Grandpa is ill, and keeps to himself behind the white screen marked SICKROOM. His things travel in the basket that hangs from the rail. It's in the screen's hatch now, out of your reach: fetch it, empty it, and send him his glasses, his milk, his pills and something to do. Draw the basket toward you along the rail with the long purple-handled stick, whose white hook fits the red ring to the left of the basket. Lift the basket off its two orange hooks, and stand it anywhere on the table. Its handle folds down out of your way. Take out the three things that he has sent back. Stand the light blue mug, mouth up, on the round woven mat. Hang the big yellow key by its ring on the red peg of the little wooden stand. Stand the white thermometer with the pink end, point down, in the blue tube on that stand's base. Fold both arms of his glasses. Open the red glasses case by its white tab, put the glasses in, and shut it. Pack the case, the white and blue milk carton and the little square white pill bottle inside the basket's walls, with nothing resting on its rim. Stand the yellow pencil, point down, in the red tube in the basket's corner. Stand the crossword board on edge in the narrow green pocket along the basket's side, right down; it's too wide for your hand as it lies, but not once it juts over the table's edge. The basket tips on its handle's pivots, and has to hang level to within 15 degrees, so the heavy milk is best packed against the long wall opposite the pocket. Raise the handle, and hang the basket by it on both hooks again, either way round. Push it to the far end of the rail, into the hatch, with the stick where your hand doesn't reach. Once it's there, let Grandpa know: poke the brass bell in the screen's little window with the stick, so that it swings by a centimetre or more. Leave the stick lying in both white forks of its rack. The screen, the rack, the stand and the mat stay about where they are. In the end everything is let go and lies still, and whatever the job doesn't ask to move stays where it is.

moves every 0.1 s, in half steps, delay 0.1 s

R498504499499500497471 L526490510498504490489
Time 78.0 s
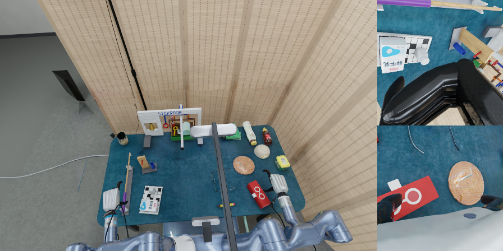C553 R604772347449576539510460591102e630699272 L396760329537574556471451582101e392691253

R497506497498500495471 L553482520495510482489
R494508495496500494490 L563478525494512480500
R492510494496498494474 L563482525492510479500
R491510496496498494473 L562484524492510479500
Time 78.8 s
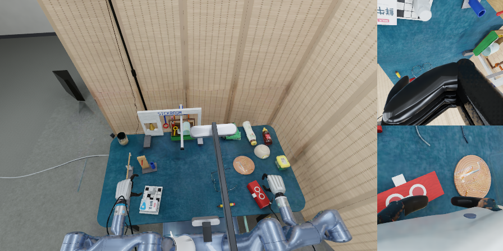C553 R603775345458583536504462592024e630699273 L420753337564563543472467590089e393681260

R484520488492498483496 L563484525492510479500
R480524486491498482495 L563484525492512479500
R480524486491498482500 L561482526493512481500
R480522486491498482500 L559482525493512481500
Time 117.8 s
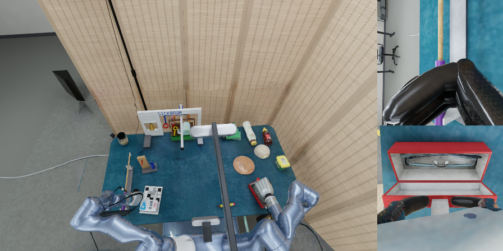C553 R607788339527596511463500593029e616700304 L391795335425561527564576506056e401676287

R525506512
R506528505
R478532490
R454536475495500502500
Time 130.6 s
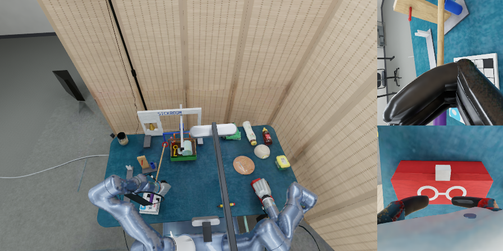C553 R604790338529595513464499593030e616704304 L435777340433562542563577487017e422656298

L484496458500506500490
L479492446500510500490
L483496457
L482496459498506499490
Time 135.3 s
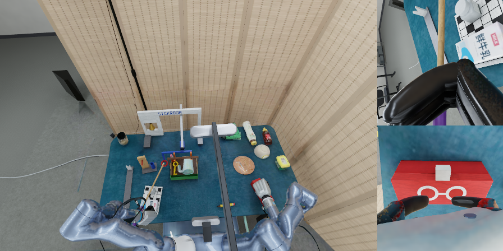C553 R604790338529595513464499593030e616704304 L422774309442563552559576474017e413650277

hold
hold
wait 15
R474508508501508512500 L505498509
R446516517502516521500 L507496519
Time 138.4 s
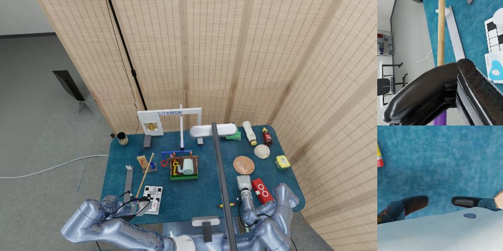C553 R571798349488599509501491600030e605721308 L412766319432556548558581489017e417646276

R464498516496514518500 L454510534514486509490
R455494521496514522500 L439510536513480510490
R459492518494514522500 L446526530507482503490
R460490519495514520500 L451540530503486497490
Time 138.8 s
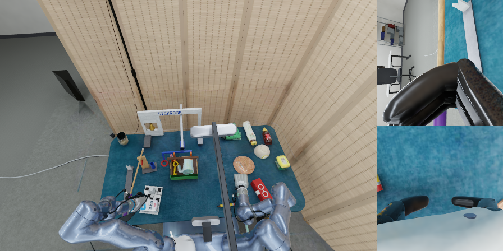C553 R564798352476597507513496599030e603722308 L401769327424547544554584501017e412651277

R460488519494514522500 L454546527503486495490
R473492512496508514500 L477528520502494496490
R477488511496508514500 L482534516498496495490
R472484513494512517500 L473550521496494489490
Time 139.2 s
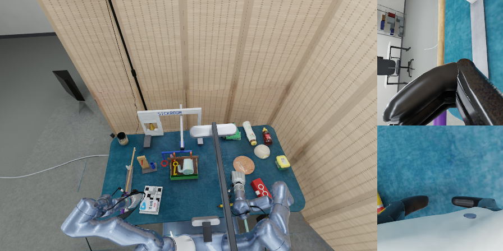C553 R559796354466594507520500598030e602722310 L394776330422549539555583506017e408658281

R467480520493514519500 L468558522496494489490
R478486514496508514500 L486538516497498492490
R479486512496508514500 L486540516497498492490
R475484515494512517500 L475552521497496492490
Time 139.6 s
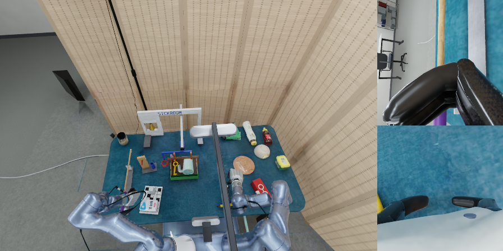C553 R554793357456590506527507596030e601721311 L388785334424555534560580507017e406667288

R469480519494514522500 L470560522495496491490
R483486514496510514500 L484540510497498492490
R477484516495514515500 L499516502
R465478519493522525500 L503504497
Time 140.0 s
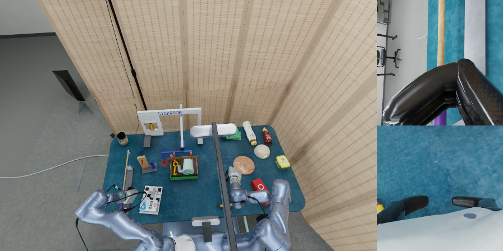C553 R549790360446584506534515593030e600721312 L383793338425559531564577508018e404677293

R458474520493526530500
R459476516492526527500
R460480515492526527500
R461482513494528528500
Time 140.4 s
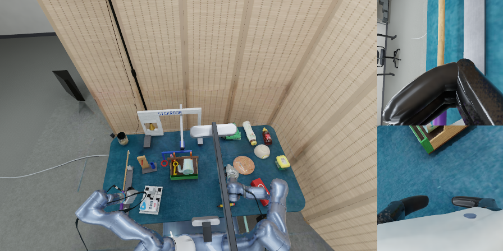C553 R540785363431571514547530583030e595723313 L383794338425559531564577508018e404677293

R465484510495530526500
R464484507495530526500
R462486507493528525500
R463488505494528523500
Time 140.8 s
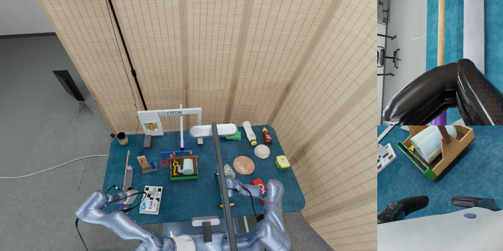C553 R532781365423557528557543570030e589727314 L383794338426559531564576507018e404677293

R464488506495530524500
R463488503494530523500
R463488503494530523500
R463488503494530523500
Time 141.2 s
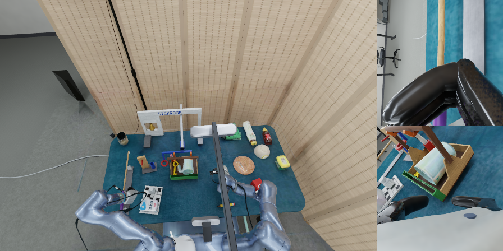C553 R525778367422544544562556555030e581730314 L383794337426559531564576507018e404677293

R466490502494528523500
R463490503493528525500e472494509
R463490503495530526500e474488514
R464488507496528522500
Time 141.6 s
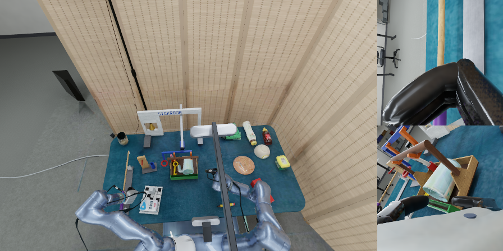C553 R518776367426532560561569538030e574731315 L383794338426559531564576507018e404677293

R462488507496528522500
R461490504494528523500
R460492506494528523500e473486510
R462492507495528524500e476480513
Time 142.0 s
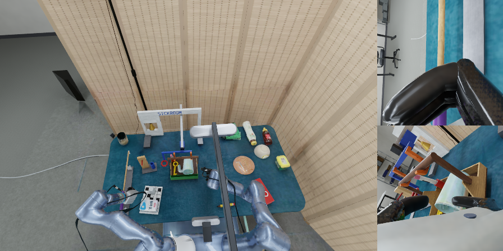C553 R510774369437522575554581522030e567731316 L383794338426559531564576507018e404677293

R461490508496526522500
R461492508495528524500
R455492508497528525500
R456492509497528525500e472482509
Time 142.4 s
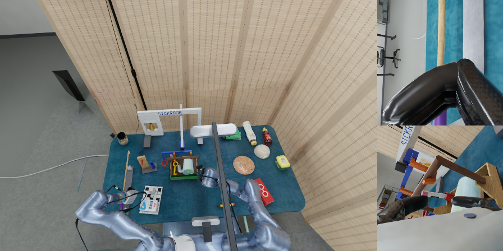C553 R503772370449515585544589511030e562729317 L383794338426559531564576507018e404677293

R456492509495528524500e476476513
R459492512496526522500
R457492511497528525500
R456494510497528525500
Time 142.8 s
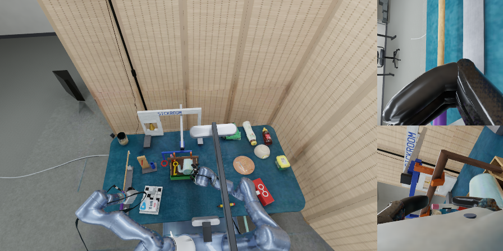C553 R495770373467509594528596501030e556727317 L383794338426559531564576507018e404677293

R458494509496526522500e474474508
R466494506498522519500e481468513
R473492510500514513500
R486496507499508506500
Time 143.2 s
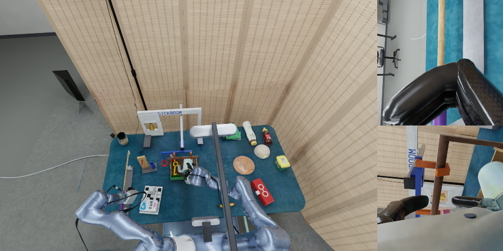C553 R487769374484507599511599495030e550724318 L383794338426559531564576507018e404677293

R488498503499508506500
R486498502498510508500e494480508
R483498503498510508500e495474511
R487494509501508507500
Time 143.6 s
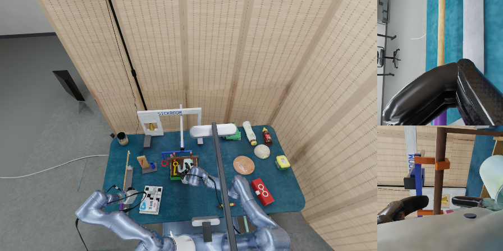C553 R484769375491507599505600493030e548721318 L383794338426559531564576507018e404677293

R488494508500510509500
R487496505498508508500
R490498502e496486505
Re501486507
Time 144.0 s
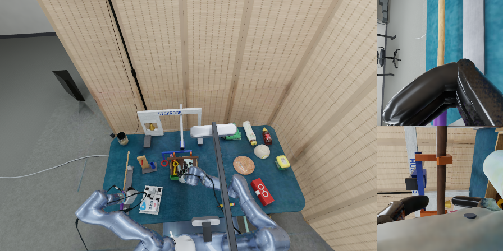C553 R482768375495508600500600492030e546719319 L383794338426559531564576507018e404677293

R501498503
hold
hold
hold
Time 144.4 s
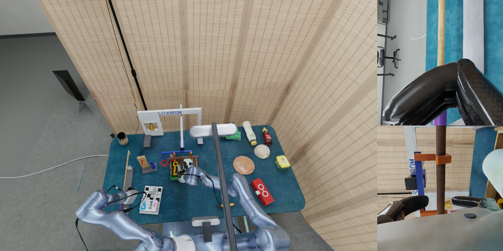C553 R482768376495508600500600492031e547718319 L383794338426559531564576507018e404678293

L500514500
L500524500
L498520499
L497516501
L497514503
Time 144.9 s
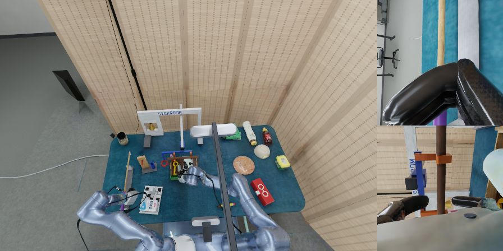C553 R482768376495507600500600493031e547718319 L383798338426559531564576507018e404681293

L497516501
L497508501
L498508499
L497510501
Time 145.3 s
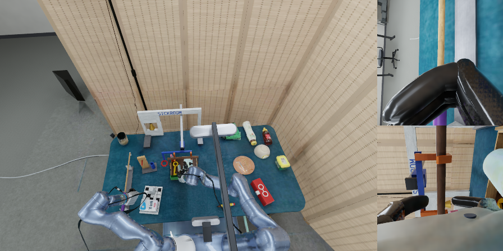C553 R482768376495507600500600493031e547718319 L383800338426560531564576507018e403683294

L498514499
L497508501499500502514
L500504500500500500510
L500500500500500500505
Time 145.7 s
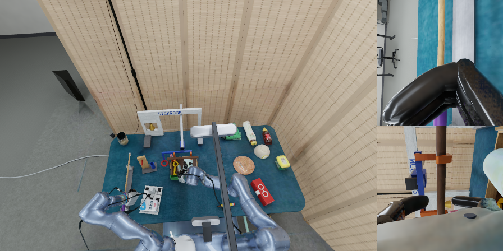C553 R482768376495507600500600493031e547718319 L383802338426559531564577507018e403684294

hold
hold
hold
L500500500500500500524
L500500500500500500524
